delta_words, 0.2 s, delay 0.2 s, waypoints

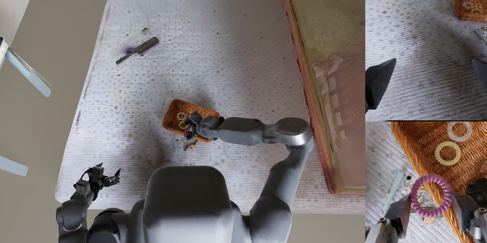R 31 1265 556, -30 91 30, 72 1 70, 50. L -327 1128 330, 22 60 77, 96 -1 -27, 88. Camera 1380, 0 90 44, 100 0 0

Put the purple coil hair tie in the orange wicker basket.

R right 23 down 8 away 63 ccw 2 close 41
